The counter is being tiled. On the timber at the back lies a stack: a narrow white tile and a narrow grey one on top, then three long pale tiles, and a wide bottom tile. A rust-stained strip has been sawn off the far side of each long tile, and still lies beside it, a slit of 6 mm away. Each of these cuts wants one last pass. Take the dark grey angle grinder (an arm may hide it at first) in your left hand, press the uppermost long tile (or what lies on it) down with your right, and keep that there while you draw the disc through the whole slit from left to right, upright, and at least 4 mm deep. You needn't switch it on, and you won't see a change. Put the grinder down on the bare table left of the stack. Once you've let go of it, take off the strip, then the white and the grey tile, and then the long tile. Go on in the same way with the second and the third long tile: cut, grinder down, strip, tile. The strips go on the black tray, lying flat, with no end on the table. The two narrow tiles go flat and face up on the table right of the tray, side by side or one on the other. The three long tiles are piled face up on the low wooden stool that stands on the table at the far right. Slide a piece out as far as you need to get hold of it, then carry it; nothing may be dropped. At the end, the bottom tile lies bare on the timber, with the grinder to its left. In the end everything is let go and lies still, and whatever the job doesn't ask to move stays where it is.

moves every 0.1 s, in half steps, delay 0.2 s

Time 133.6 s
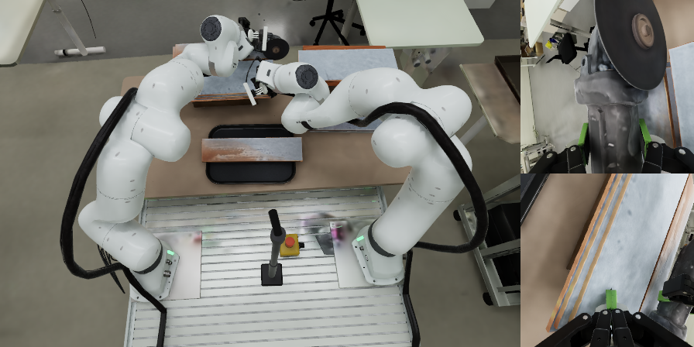C565 R493729458458570558459429557000e582637344 L486722504530571564497568426062e426656357

R502508499
R502508499
R502508499
R502508499
R502508499 L502494501
R502508499 L504488501
R502508499 L506472500
R502508499 L504462499
R502508499 L482458497
R502508499 L462464496
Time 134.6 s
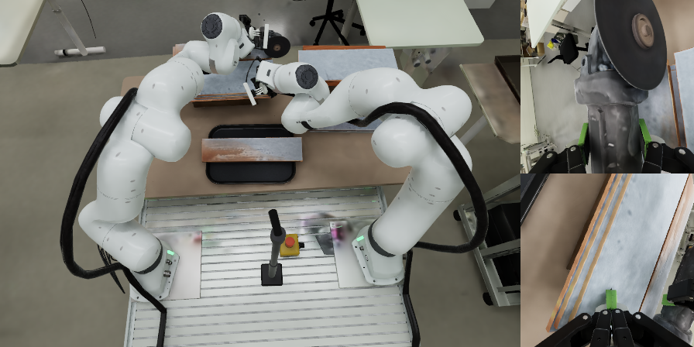C565 R493729458458570558459429557000e582637344 L486720504530571564497568427062e426656357

R502508499 L438478495
R502508499 L431486492499498498490
R502508499 L434488488
R502506499 L436490487499498498490
R502506499 L434492488499496498490
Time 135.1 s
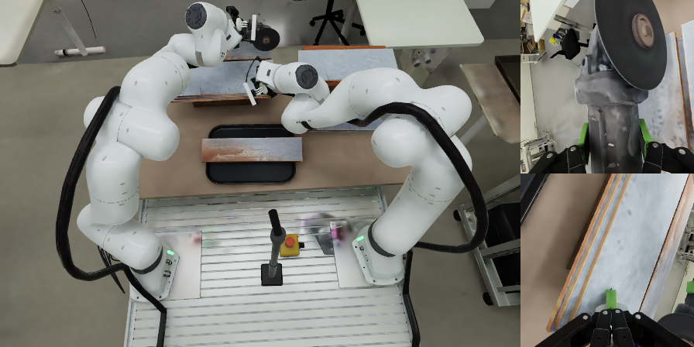C565 R493729458458570558459429557000e582637344 L474711504529571565498568427062e420650353

R502504499 L433494490
R513486501 L433494490500496500490
R521466500 L435494489
R527448501498502501500 L435492489499496498490
R522462521496510499500 L432494488
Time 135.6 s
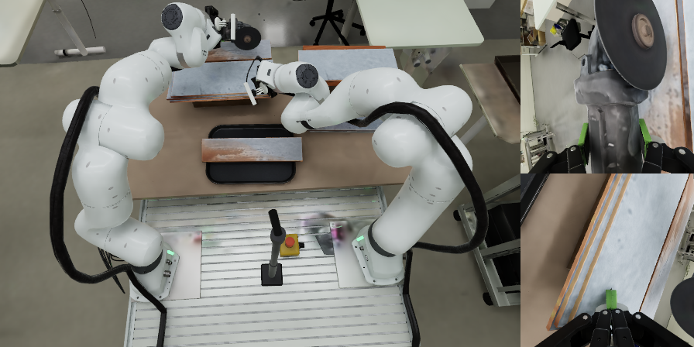C565 R494728458459571558459429557000e583637344 L456709502526571566501568427062e413645349

R521488546495518497500 L432494488499496498490
R521498567495522497500 L437494489
R519498567496522499500 L437492489501496498490
R518494563493522498500 L434494488
R519496567495524497500 L432494488500496500490
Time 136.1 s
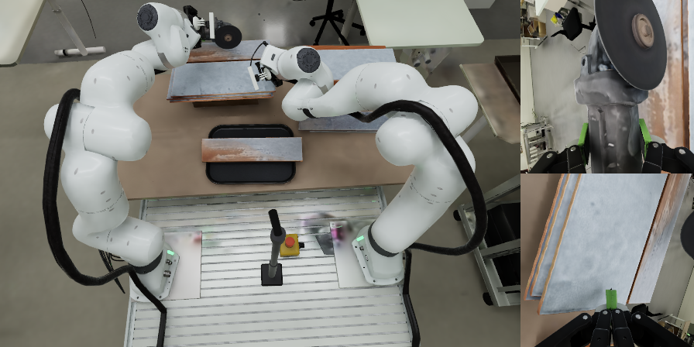C565 R500724466466573559465432565000e584636344 L439707501524570567505568427062e407642346

R518498572495524497500 L436492487499494498490
R518500570495524497500 L440492486499494498490
R520498569495524497500 L441496481498494499490
R518496570495524497500 L444502470495486497490
R518498570493524498500 L449504458495478497490
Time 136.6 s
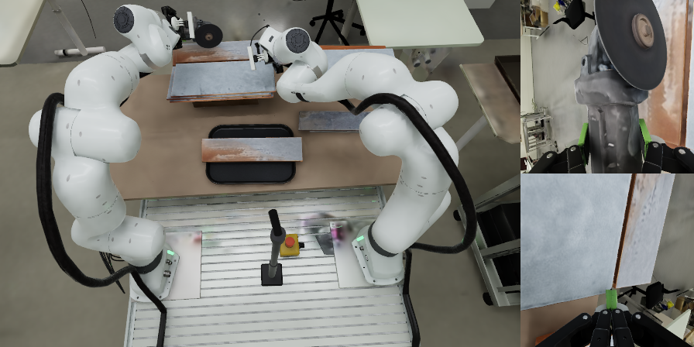C565 R507726485483578560481437576000e578642353 L419705499521570568510568427062e402639341

R518498570493524498500 L453504451496474499490
R514496558496520499500 L456506446496472499490
R511496547496516499500 L453508445494470500490
R505494526498508501500 L453510443494468500490
R500492515 L453508443493468498490
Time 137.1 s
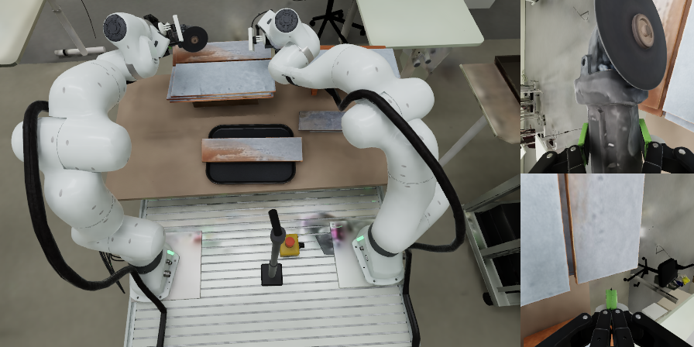C565 R512727501497581558495442581000e572651363 L405707489507573568528564429062e399635333

R498492501 L451508445493468498490
R498492501 L451508443494470500490
R498492501 L451508445494470500490
R498492501 L453508445494468500490
R498492501 L451506445494468500490
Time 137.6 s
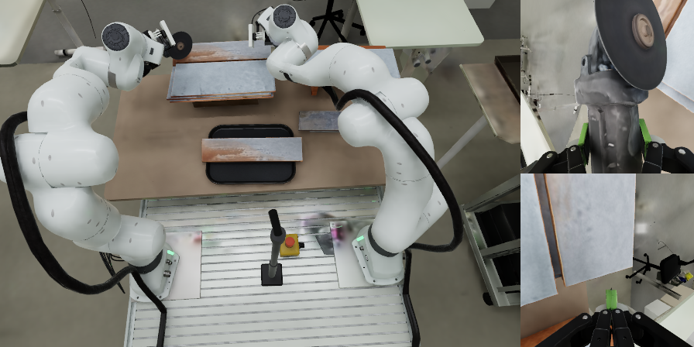C565 R513727504498582557497443582000e571653365 L392710475489577563550559437062e396632323

R499494498 L451506443494468500490
L453506443494470500490
L451508443494470500490
L451506445494470500490e491498469
L451508445494470500490e492498471
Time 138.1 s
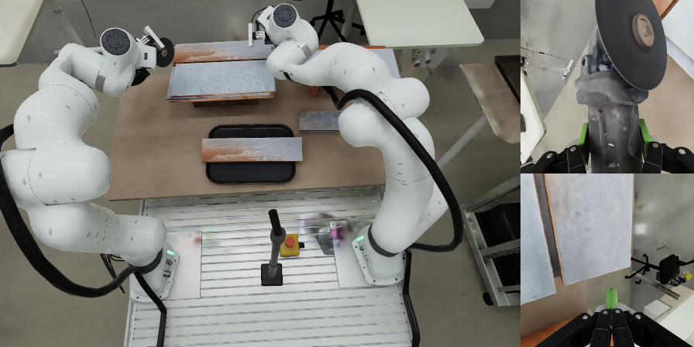C565 R513726504498582558497442582000e571653365 L379712461473580553568555451062e395630314

L458516447494472502490
L467522451498474501490
L479542456502476501490
L485554461507480502490
L490556465509484502490
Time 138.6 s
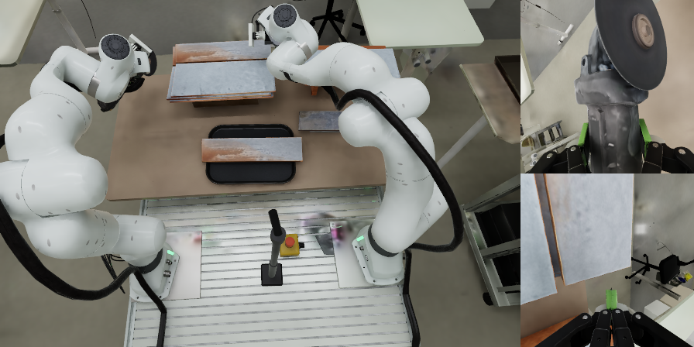C565 R513726504498582558497442582000e571653365 L368717449462582542580552470062e395630308

L493558467509486502490
L491556469509484502490
L494560471511484501490
L494562471511484503490
L491560469511484503490
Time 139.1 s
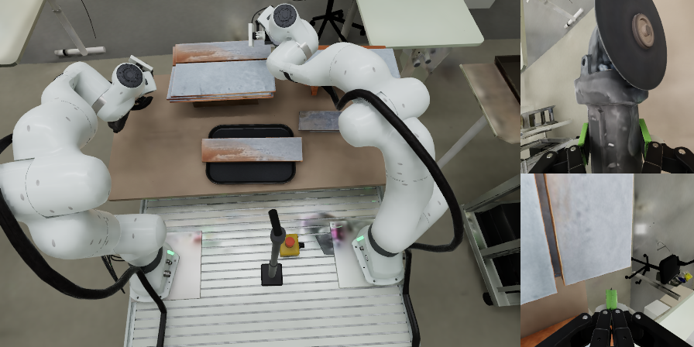C565 R513726504498582558497442582000e571653365 L366733440456579542584553488062e396630309

L492556471509486504490
L493532483505492503490
L491524492
L493522498501498504490
L495532495
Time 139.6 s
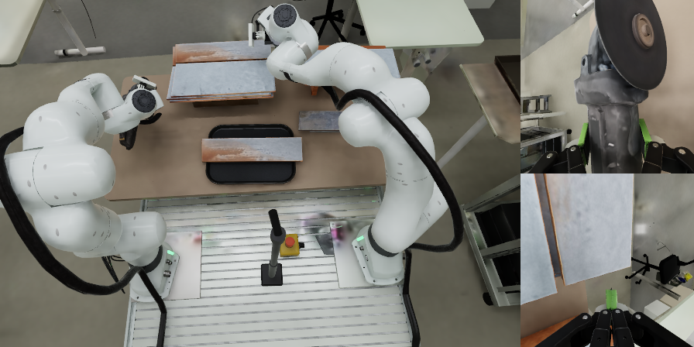C565 R513726504498582558497442582000e571653365 L366747434451576543585553501062e397630314

L496530495501498502490
L493514498
L491506498
L495510497
L495512497501498504490
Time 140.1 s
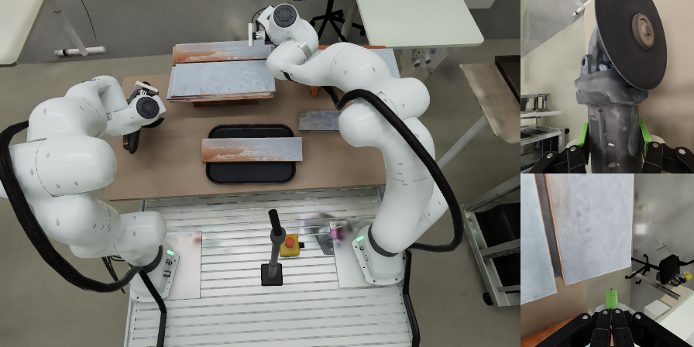C565 R513726504498582558497442582000e571653365 L366754434451576543585553503062e396631319

L495510497
L493508498
L494504500
L494500500
L494496500
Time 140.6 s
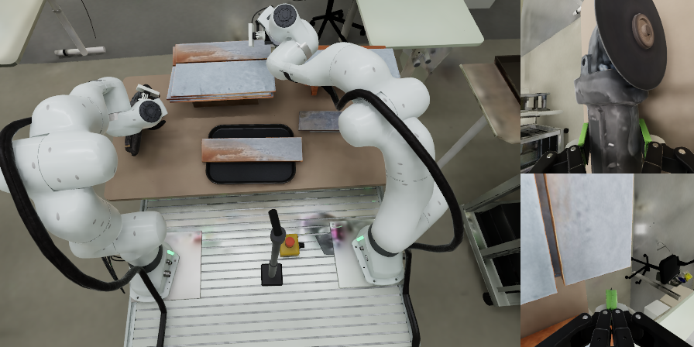C565 R513726504498582558497442582000e571653365 L366758433450575543584553504062e396631321

L495494497
L495494497
L495494497
L495496497
L497498497
hold
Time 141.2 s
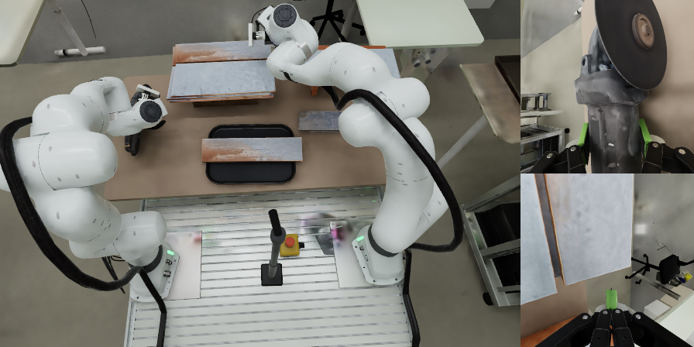C565 R513726504498582558497442582000e571653365 L365757434449575543584554504062e396631322

hold
hold
hold
hold
hold
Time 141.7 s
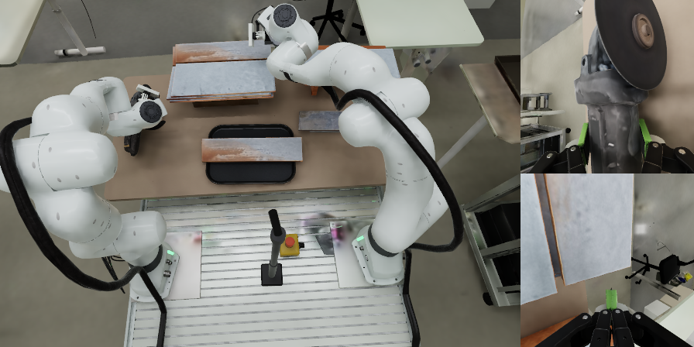C565 R513726504498582558497442582000e571653365 L365757433449575543584555504062e396631322

hold
L500502500
L500508500
L500514500498500499490
L500518500
L501514502
L501506502500502500527
L501504502500502500527
L500504500500500500527
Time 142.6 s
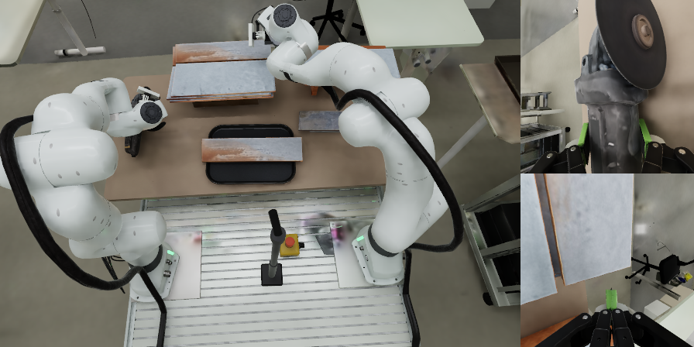C565 R513726504498582558497442582000e571653365 L365760433449575542584555503062e396632323

L502512493498498499520
L503522489495498497511
L506520490
L513496486
L520472482
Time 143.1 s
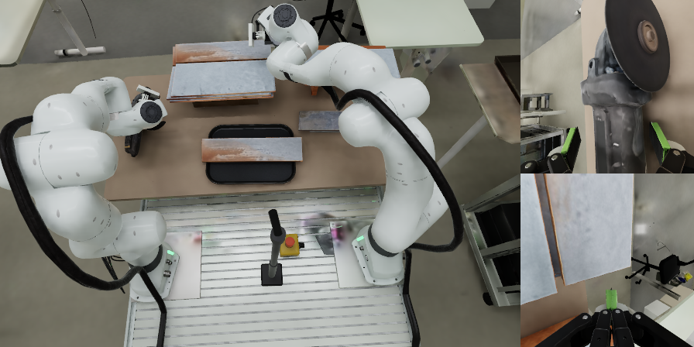C565 R513726504498582558497442582000e571653365 L365759433449575542583555503088e396632322

L526446476499500498500
L526440476
L523446479499500496500
L513448494498500492500
L505444509496500487500
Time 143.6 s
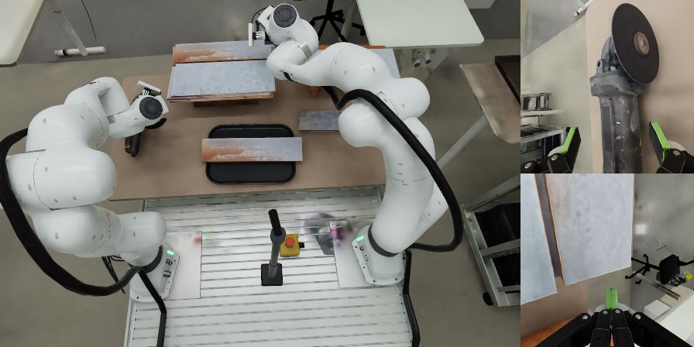C565 R513726504498582558497442582000e571653365 L369750430450575543584554503088e398630312

L499442517496500487500
R500504500 L501444518496502487500
R500506500 L502446520496502485500
R498508501 L496444524495500483500
R496518499500502500500 L497448528496500478500
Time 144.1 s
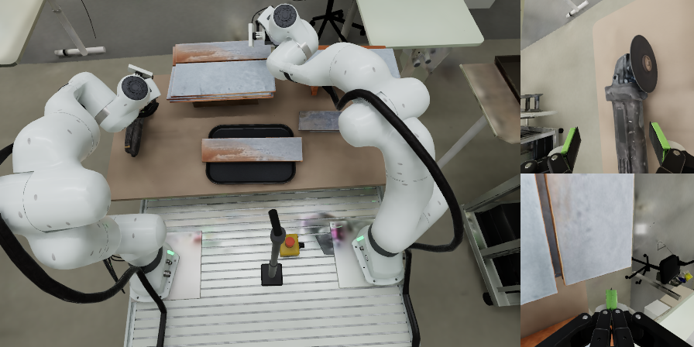C565 R513726503498582558497442582000e571653365 L371734433457580542589546502088e397630301

R494528500 L506454536496502472500
R490522501 L508472541495504466491
R488506503 L510492543493504462491
R486496502 L517506547493504460486
R486500502 L516506548495504460493
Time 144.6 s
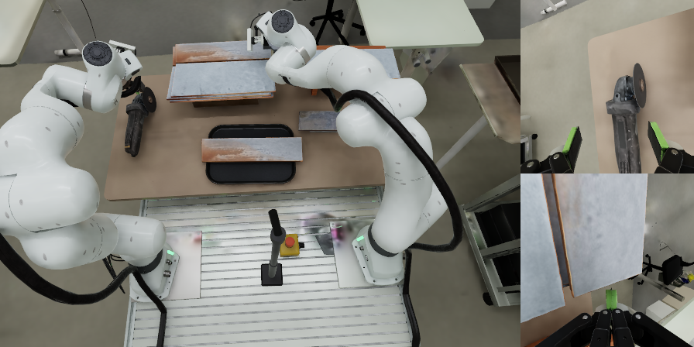C565 R511731503498582557498443582000e570654365 L371720442479589541597523500082e392630303

R487504504 L515504546495504460488
R487502504 L515504546495504460494
R480500502 L516504548495504460489
R473500501 L514504550495504462494
R471502502 L514504548497504461487
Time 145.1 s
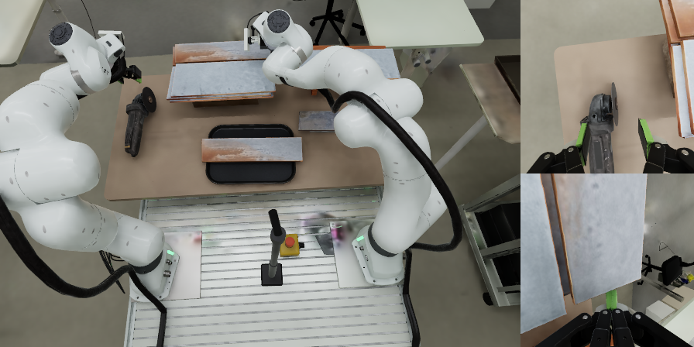C565 R508731503498582557498443582000e568655366 L375721454513592537599487498065e390631317

R471500502 L516502548497504459492
R471500500 L514500548497506459487
R471500500 L512502549495506462493
R471500502 L512502549495504462488
R471500502 L514500548497502459493
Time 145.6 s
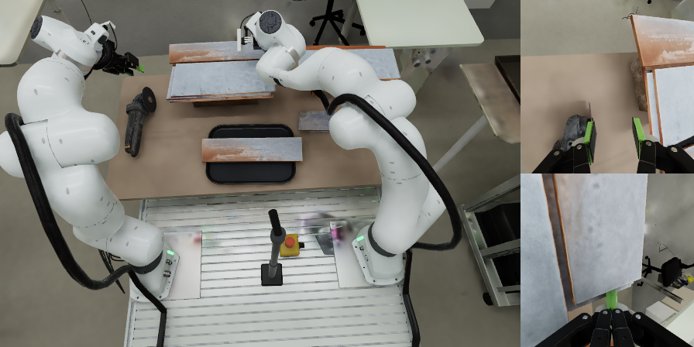C565 R502731502498582557498443582000e566658366 L379721465546583533588453496049e393636336

R469500500 L512500549497504459489
R471500500 L511502547497504461494
R475500501 L511506547497504461492
R480500502 L513508544497502461500
R486500502 L510516541495504460500
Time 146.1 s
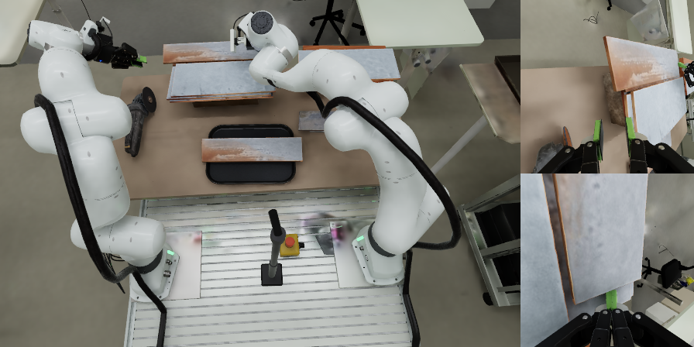C565 R496731502498582557498443582000e563660367 L382721476570565529569427496033e391647355

R490502501 L511520538495504460500
R494502502 L508524537497504459500
R494502502 L508524537497502461500
R496496501 L509522533496502464500
R501492502 L508518529497502468500
